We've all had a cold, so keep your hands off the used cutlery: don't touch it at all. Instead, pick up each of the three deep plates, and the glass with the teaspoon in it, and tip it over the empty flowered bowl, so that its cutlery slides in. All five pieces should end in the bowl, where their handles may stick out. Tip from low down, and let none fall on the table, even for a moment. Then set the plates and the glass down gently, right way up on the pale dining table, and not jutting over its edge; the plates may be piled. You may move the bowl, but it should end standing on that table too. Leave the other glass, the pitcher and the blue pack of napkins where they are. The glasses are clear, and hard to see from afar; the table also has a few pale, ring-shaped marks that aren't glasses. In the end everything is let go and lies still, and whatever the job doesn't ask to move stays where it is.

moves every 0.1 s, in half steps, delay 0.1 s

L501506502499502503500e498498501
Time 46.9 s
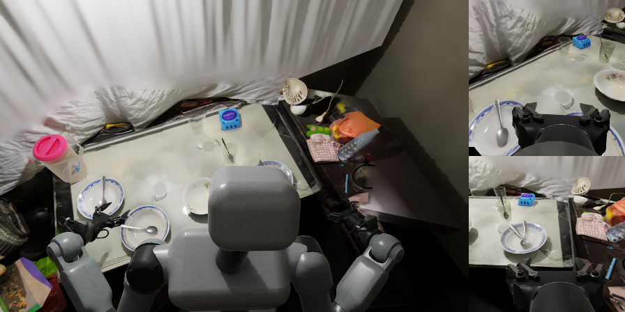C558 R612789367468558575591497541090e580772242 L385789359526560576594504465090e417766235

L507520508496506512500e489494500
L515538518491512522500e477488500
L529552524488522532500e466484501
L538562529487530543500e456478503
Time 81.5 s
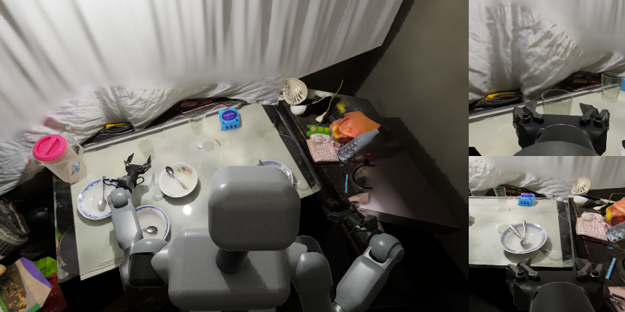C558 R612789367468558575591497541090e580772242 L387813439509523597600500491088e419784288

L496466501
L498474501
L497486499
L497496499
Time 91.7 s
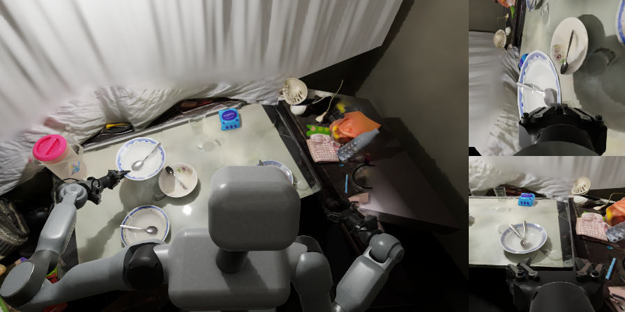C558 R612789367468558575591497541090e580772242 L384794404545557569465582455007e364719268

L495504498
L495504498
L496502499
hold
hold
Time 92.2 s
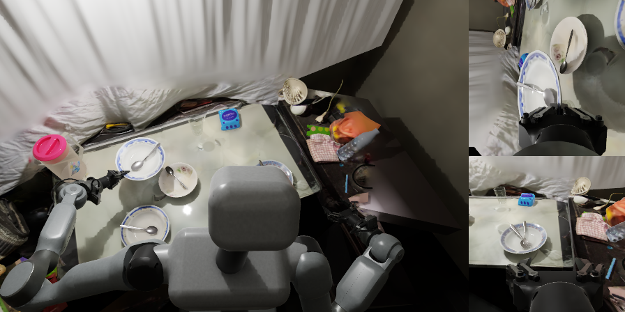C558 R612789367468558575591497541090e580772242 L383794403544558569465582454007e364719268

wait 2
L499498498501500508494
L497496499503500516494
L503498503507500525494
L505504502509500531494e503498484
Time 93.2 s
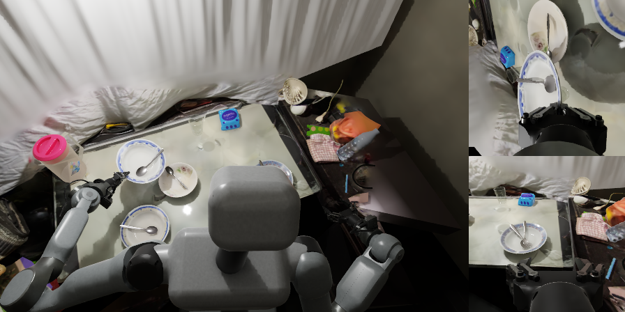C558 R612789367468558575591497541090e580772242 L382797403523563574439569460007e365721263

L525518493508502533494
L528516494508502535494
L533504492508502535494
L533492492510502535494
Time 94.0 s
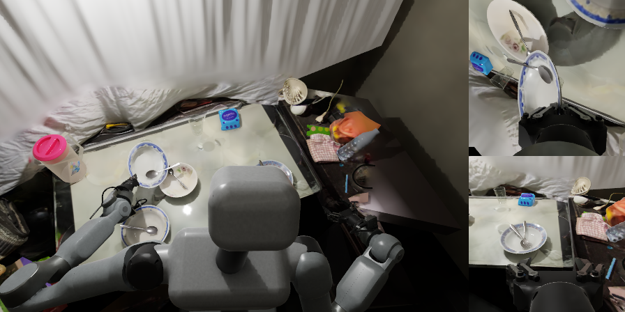C558 R612789367468558575591497541090e580772242 L389797401494558581414538466006e364717266

L520484497505502515494
L518482496505500521494
L527474497507500521494
L521480499505502513494
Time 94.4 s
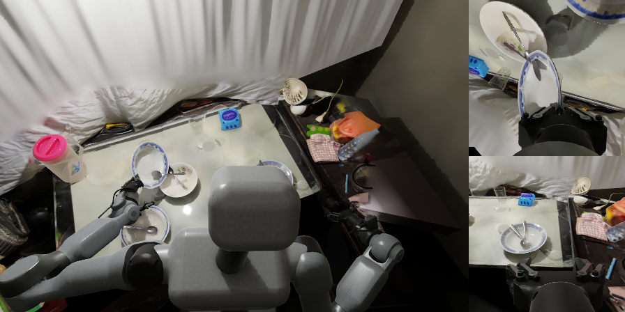C558 R612789367468558575591497541090e580772242 L392794400486555583410527467006e362714271

L522486496503502516494
L520482497505500521494e502520516
L523482498506502517494
L513490500504500505494
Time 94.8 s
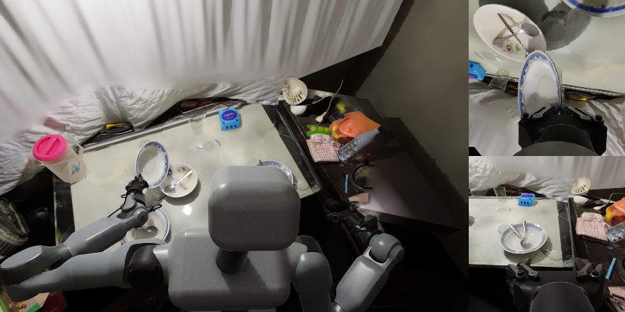C558 R612789367468558575591497541090e580772242 L396791400480550584406516469006e361712277

L503494501
L499494503
L498494501
L500494500
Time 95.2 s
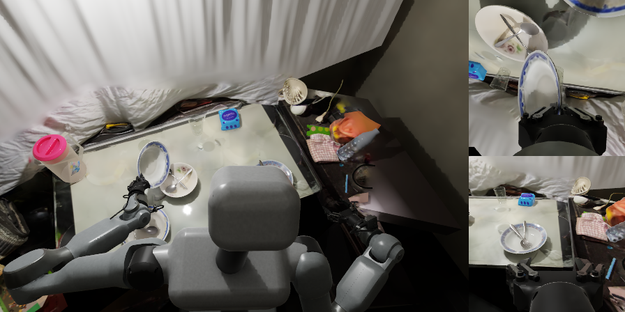C558 R612789367468558575591497541090e580772242 L397791399480550584406516469006e362716275

L501494502
L499494503
hold
hold
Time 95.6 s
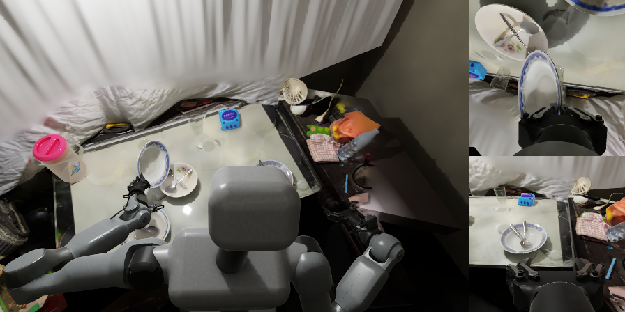C558 R612789367468558575591497541090e580772242 L397790400480549585406515469006e362716275

hold
hold
L494502502501496496494e502512493
L479512507503488484494e509534478
L457526511504474469494e520564459
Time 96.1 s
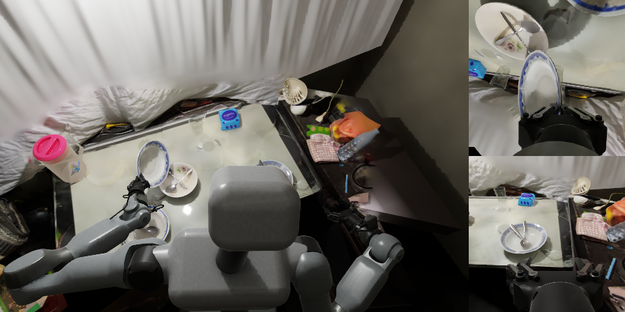C558 R612789367468558575591497541090e580772242 L397790400480549585408519467006e363718274

L429538510507462455494e533588444
L409544507512452443494e550604431
L389554492513444436494e569612425
L378562473518438432494e587612423
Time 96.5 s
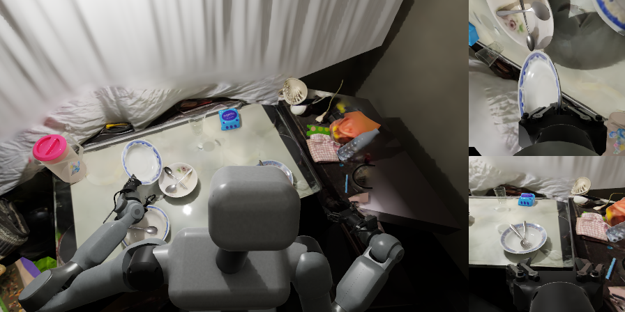C558 R612789367468558575591497541090e580772242 L383799401474553581434551445006e371736262

L373570452522434431494e601606426
L374578430524434434494e608592432
L383580414522438443494e607576443
L404576409521444452494e597558455
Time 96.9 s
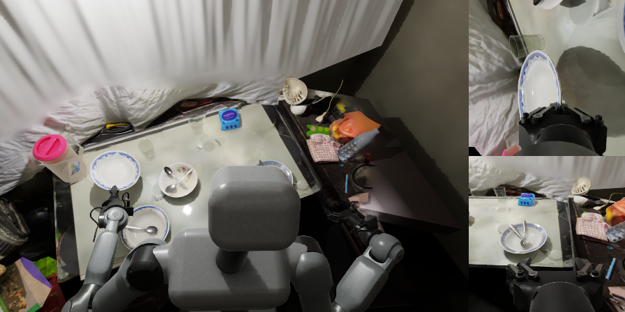C558 R612789367468558575591497541090e580772242 L359814390465556575496579439006e391756248

L430560421517456464494e578540468
L459536449510474480494e547522483
L483512483504490494494e517508494
hold
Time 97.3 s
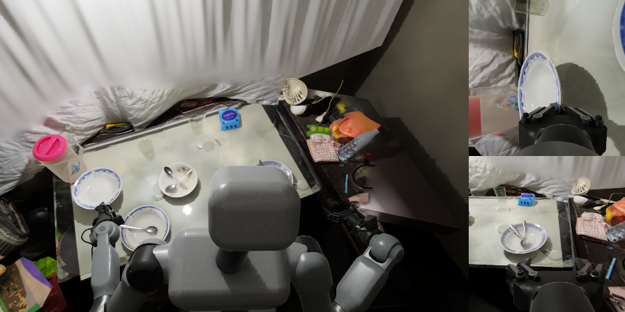C558 R612789367468558575591497541090e580772242 L346825376458558570529582450006e405764242

L504496505
L506498504
L506498504
L506498504
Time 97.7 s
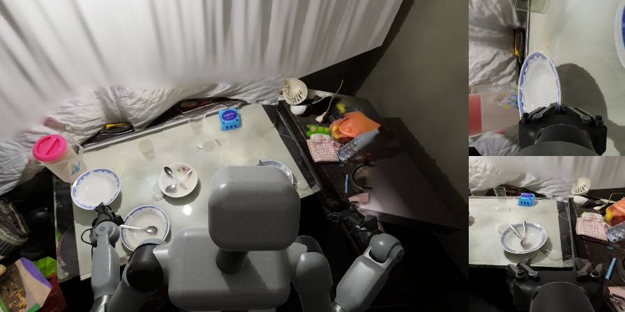C558 R612789367468558575591497541090e580772242 L346825376457557570529582451006e405764242

L503498503
hold
L501512502
L501524502
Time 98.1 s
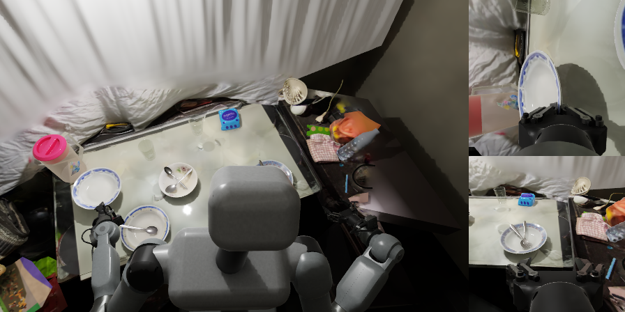C558 R612789367468558575591497541090e580772242 L347825376457557570529582451006e405764242

L499532498
L499532496
L499532498
L499532498
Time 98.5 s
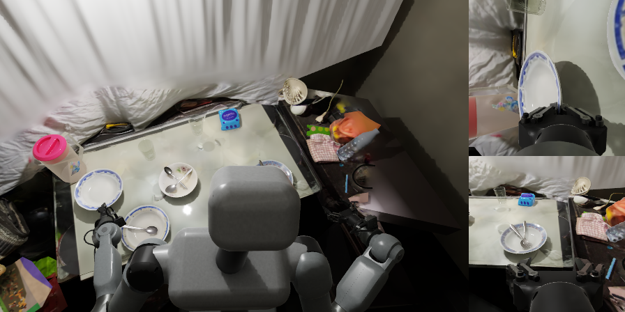C558 R612789367468558575591497541090e580772242 L347830377457557571528582451006e406766243

L499526498
L497526497
L497528499
L499524496
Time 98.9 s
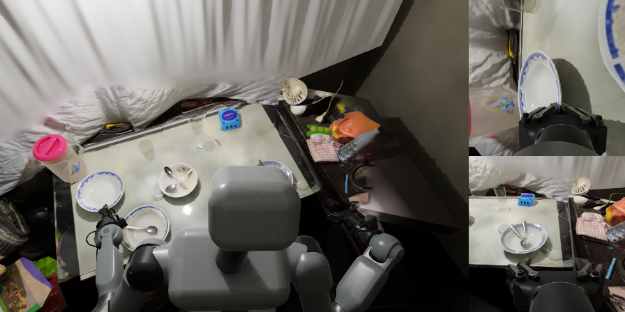C558 R612789367468558575591497541090e580772242 L347835377457556571528583451006e407767244

L499516498
L497512499
L500510500499500498518
L499506498499500498518
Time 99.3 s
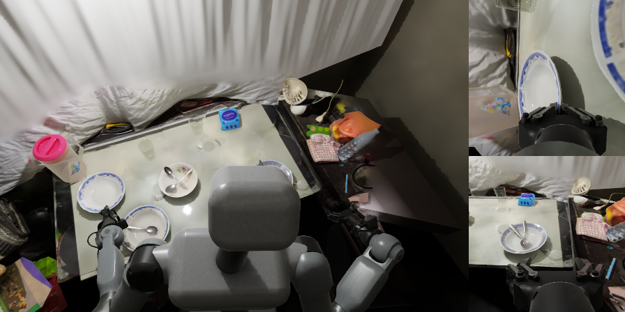C558 R612789367468558575591497541090e580772242 L347837377458557571528582451008e407768245

L499504496499500498515
L500508494497500499505
L499510492
L499512492
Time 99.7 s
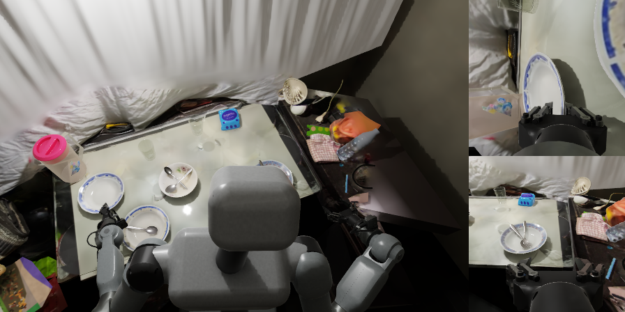C558 R612789367468558575591497541090e580772242 L347837377458556571528583452024e407768245

L500510494
L501506496
L507498489
L510490481
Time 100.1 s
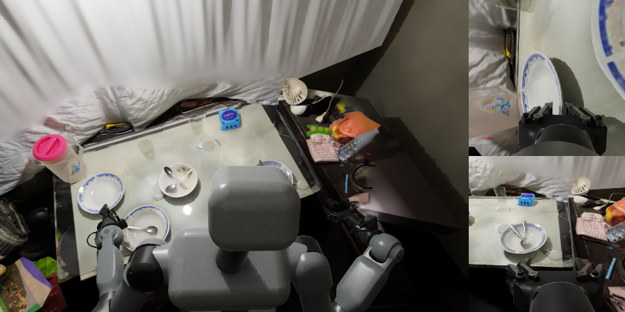C558 R612789367468558575591497541090e580772242 L347838376458557571529582451024e407767245

L512484479
L510480481
L512480481
L512480481
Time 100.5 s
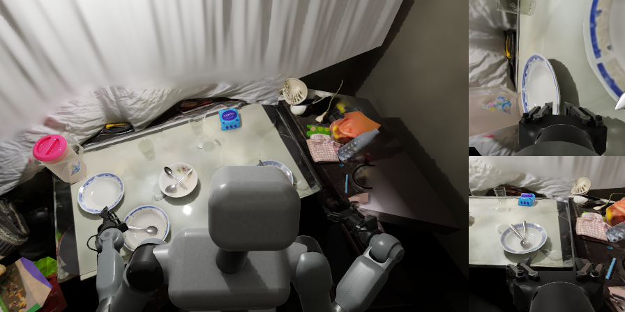C558 R612789367468558575591497541090e580772242 L349835372458557571529582450024e408765240

L512482479
L506486487
L505484490
L506478487
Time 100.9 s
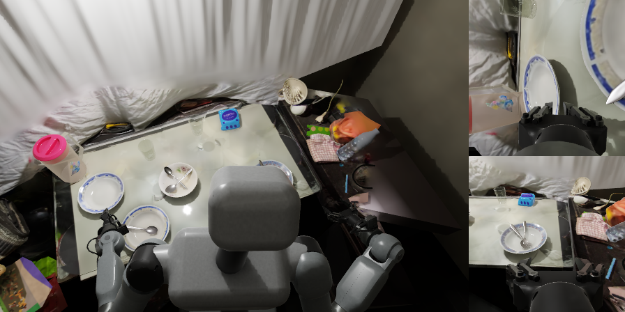C558 R612789367468558575591497541090e580772242 L351832369458557571529582450024e410763236

L509474484
L509474484
L505482490
L504482492
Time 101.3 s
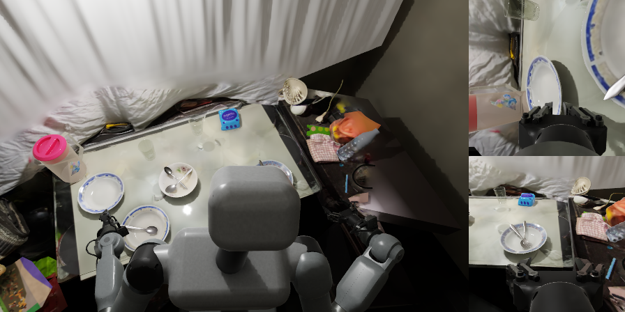C558 R612789367468558575591497541090e580772242 L353828366458557571529582450024e411761233

L504476492
L504470492
L504468492
L502480495
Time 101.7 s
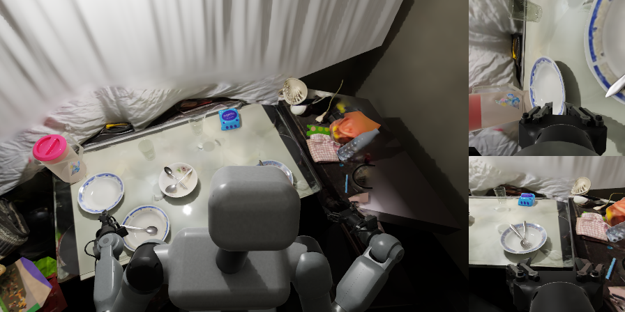C558 R612789367468558575591497541090e580772242 L354823364458557570529582450024e411759230

L499492498
hold
hold
L498498494501502502500e502496495
L500494481501510508500e503480478
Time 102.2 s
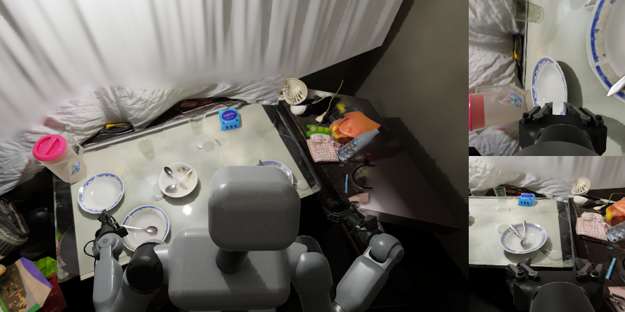C558 R612789367468558575591497541090e580772242 L354822364459557571528582451024e411756228

L504490465502522516500e504458458
L517490445499534522500e505436443
L533490425497544520500e505414435
L552490407496550514500e506398432
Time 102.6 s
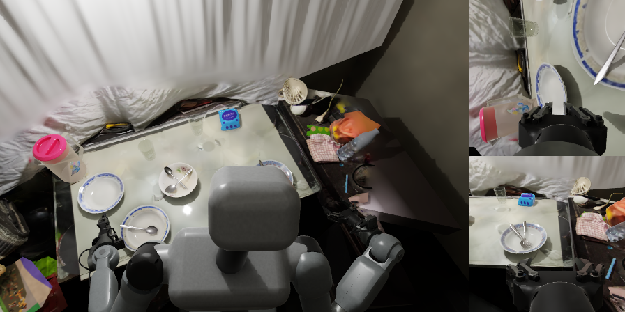C558 R612789367468558575591497541090e580772242 L358819357468551579508585448024e412747221

L570490393494552506500e505386437
L585490381491552499500e505380447
L590484375491550493500e504380458
L586478376489542487500e505386471
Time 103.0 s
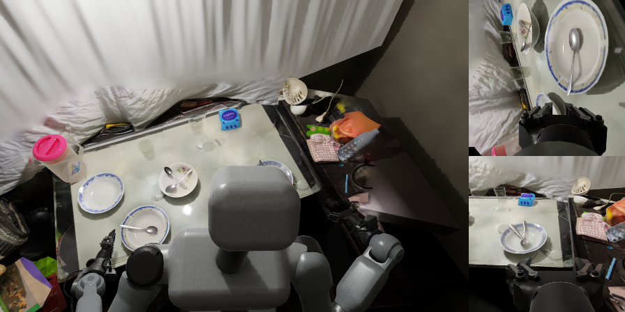C558 R612789367468558575591497541090e580772242 L378815333504553585483584448024e413723208

L573478387488534483500e502402482
L557476414490524484500e501426491
L528484448492512490500e501454496
L509494478497504497500e499482498
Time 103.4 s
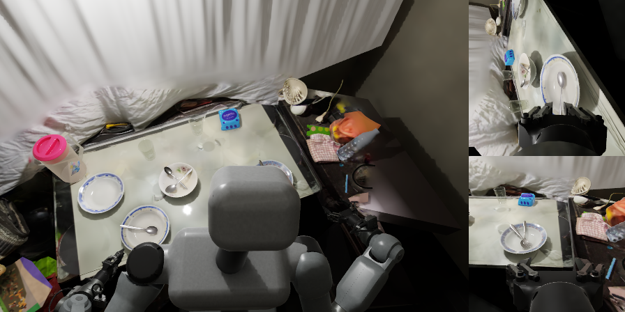C558 R612789367468558575591497541090e580772242 L389811316524557579482582446024e413707205

L501498497
hold
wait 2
L503510508500502500506
L505520513500500500506
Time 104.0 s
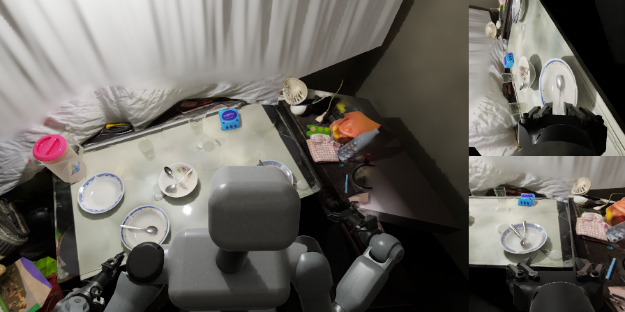C558 R612789367468558575591497541090e580772242 L390811314525557578482582445025e413705205

L504514511e462486518
L502518506e452478521
L504528501
L502532499
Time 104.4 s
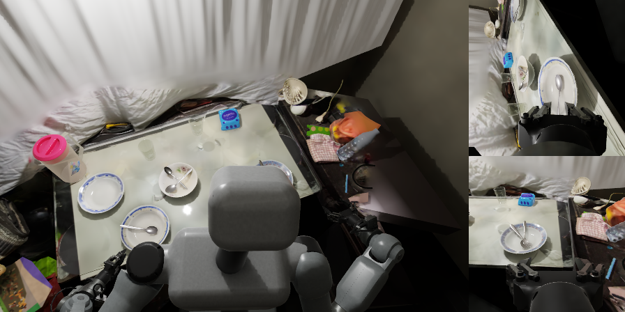C558 R612789367468558575591497541090e580772242 L390815317525557578482582446029e407705208

L501530504
L501518504e476502515
L501518504e472500516
L503526501
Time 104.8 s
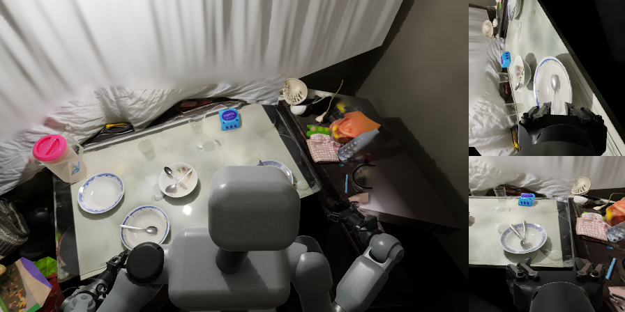C558 R612789367468558575591497541090e580772242 L391820317525557578482582446029e404707210

L501532502
L499530504
L499520503
L501518508
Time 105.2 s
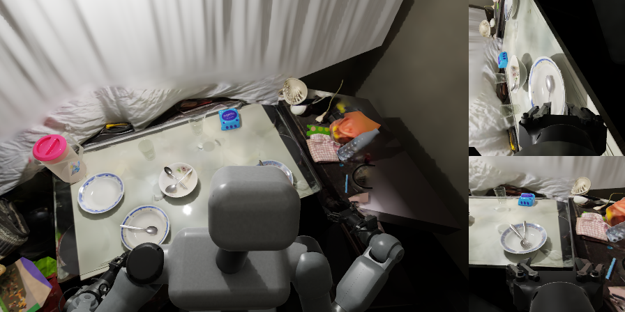C558 R612789367468558575591497541090e580772242 L391825318525557578482582445029e401711212

L503520516
L507522519
L506524517
L503514509
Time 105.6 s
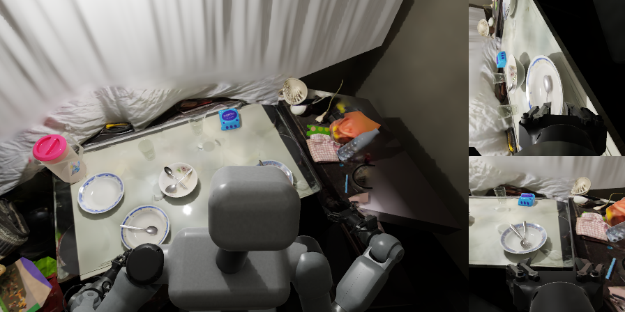C558 R612789367468558575591497541090e580772242 L392829321525557578482582446029e400715213

L503512514
L505516520
L509516525
L508516523
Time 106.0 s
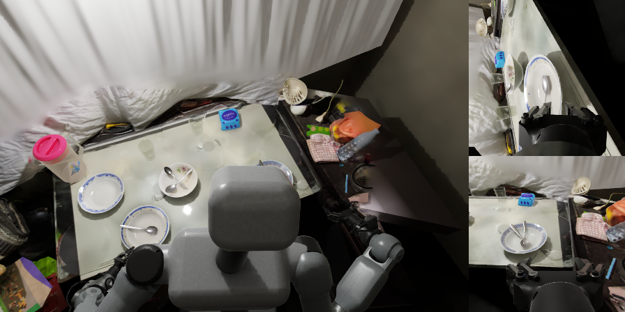C558 R612789367468558575591497541090e580772242 L393832324525558578482582445029e400719214

L505510515
L503510516
L505516520
L509518525
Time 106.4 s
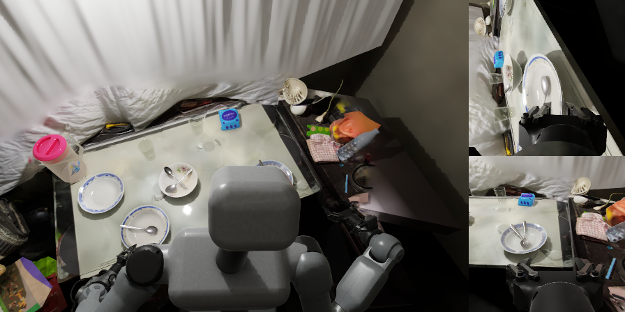C558 R612789367468558575591497541090e580772242 L394835327525558578482582445029e399722216

L506512517
L505510513
L503512516
L502508512500502500470
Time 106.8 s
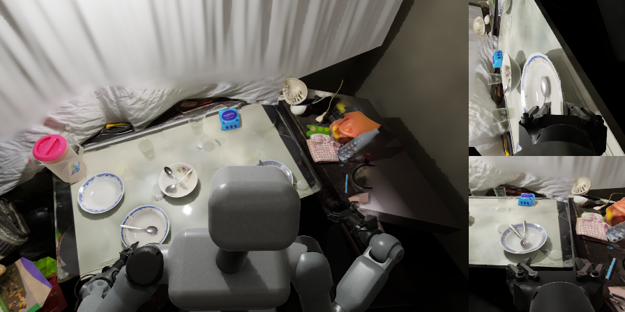C558 R612789367468558575591497541090e580772242 L395837331525557578482582445029e398726217

L500504506500502500470
L500502500500500500482
L503496503502500499494
L502492506502500499494
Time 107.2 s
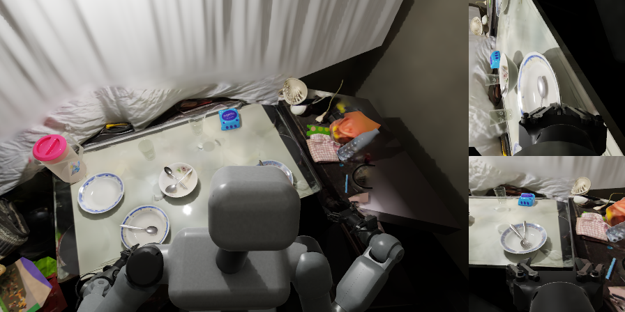C558 R612789367468558575591497541090e580772242 L395839331525558577481581445007e398727218

L503492508502500499494
L501482508
L500474506
L501468502502500499494
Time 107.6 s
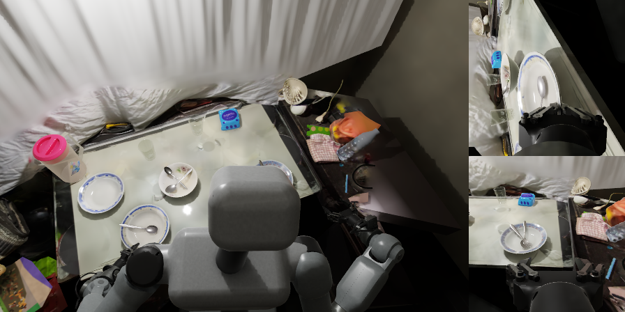C558 R612789367468558575591497541090e580772242 L395837331525558577481581445007e398726218

L501468502
L501468502
L501468502
L503468501
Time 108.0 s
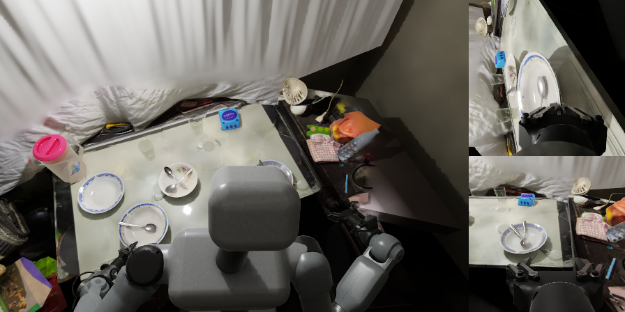C558 R612789367468558575591497541090e580772242 L395831332526558578482582445007e398722216

L501468502
L501468502
L501468502
L503468501
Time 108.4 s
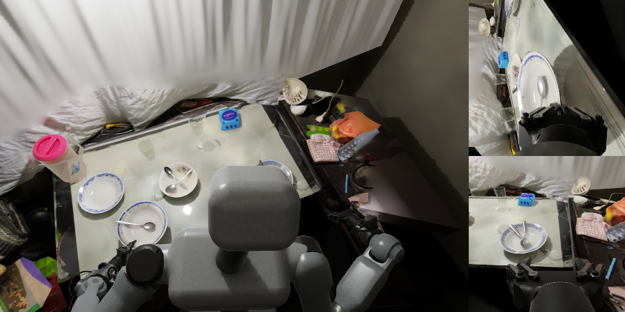C558 R612789367468558575591497541090e580772242 L395825332526558578482582445007e399717215

L503468501
L501480502
L501492502
hold
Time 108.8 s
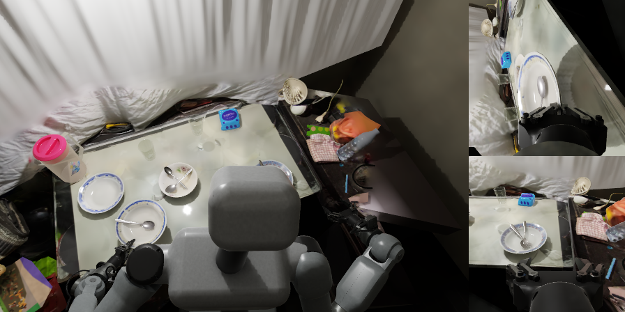C558 R612789367468558575591497541090e580772242 L395821332526557578482582446007e399714214

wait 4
L508498512502500499494e495506504
L532494544508502497494e482516515
L569484586511506496494e463532534
L603470618515508495494e448542550
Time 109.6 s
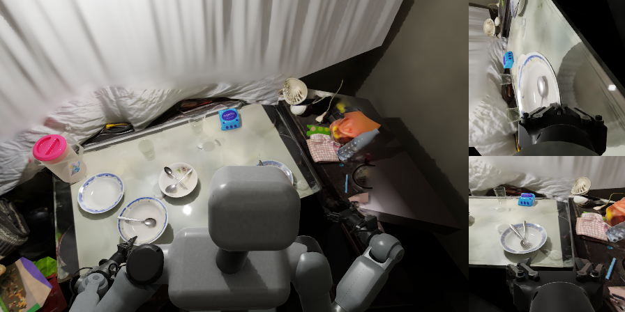C558 R612789367468558575591497541090e580772242 L399820337526555579482583448007e396716216

L630454634518510491494e437546569
L650440630516510490494e428544585
L659430614512510492494e426536598
L660424588507510491494e428526608
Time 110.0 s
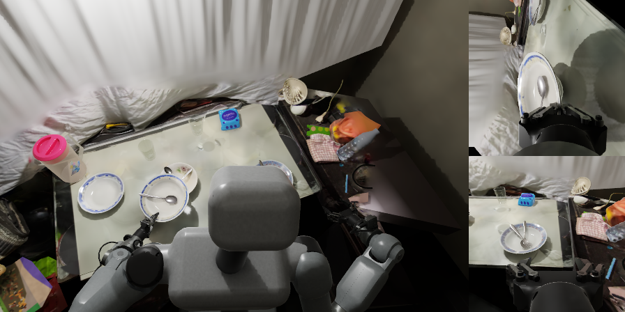C558 R612789367468558575591497541090e580772242 L423812363531546583484589457007e384724231

L648428558501510491494e432512613
L627438529496508495494e440498612
L603448502492506501494e448484605
L578460481487504505494e457472596
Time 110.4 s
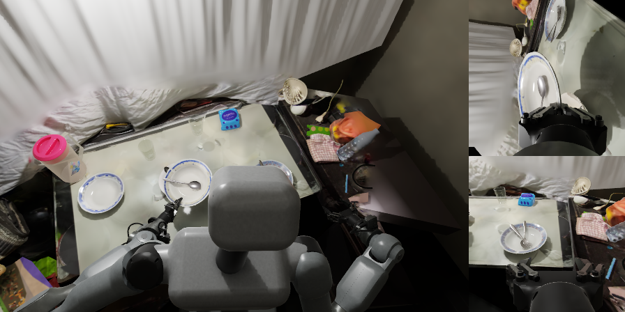C558 R612789367468558575591497541090e580772242 L448799374536546581485589456007e370726253

L553472471485502505494e465466582
L531480468487500507494e475466566
L516486473490500508494e482470546
L510492481493502505494e490482527
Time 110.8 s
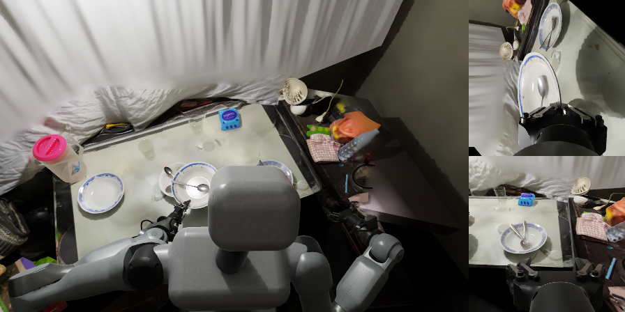C558 R612789367468558575591497541090e580772242 L457795368533556576482583447007e364720268

L506492494e497492510
hold
L499498503
L499498503
